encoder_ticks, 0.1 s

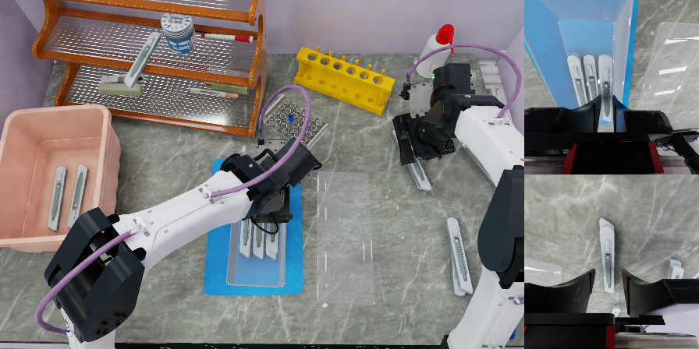R joints -2 121 90 -41 -5 -17, 440 -310 34, 32 9 -94, 27 -96 0, 53. L joints -48 115 86 -44 -12 -44, 292 0 53, 35 -9 -93, -3 -100 8, 22. Camera 14 -5 845, 42 3 -91, 2 -100 -3
2029,3421,3072,1583,1990,1854,53,1501,3358,3031,1546,1914,1547,22

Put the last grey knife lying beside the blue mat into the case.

2029,3421,3072,1583,1990,1854,53,1499,3364,3008,1570,1910,1543,0
